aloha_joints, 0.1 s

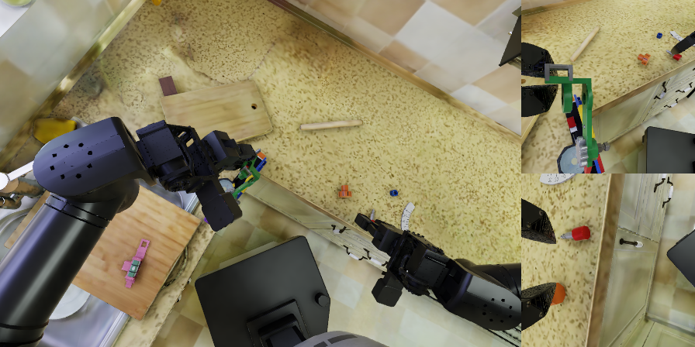R joints -53 -92 108 -156 73 31 75, 231 -319 76, 34 -23 -91, 63 78 4, 51. L joints -90 34 -94 -78 0 -38 -51, 483 -30 216, -2 -60 -80, -16 80 -59, 6. Camera 363 79 799, 13 -20 -97, -36 -92 14
[-1.578, 0.597, -1.639, -1.365, 0.006, -0.656, -0.887, 0.06, -0.919, -1.611, 1.882, -2.722, 1.266, 0.542, 1.317, 0.55]

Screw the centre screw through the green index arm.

[-1.569, 0.587, -1.641, -1.340, 0.094, -0.629, -0.948, 0.00, -0.881, -1.626, 1.920, -2.728, 1.355, 0.558, 1.324, 0.57]
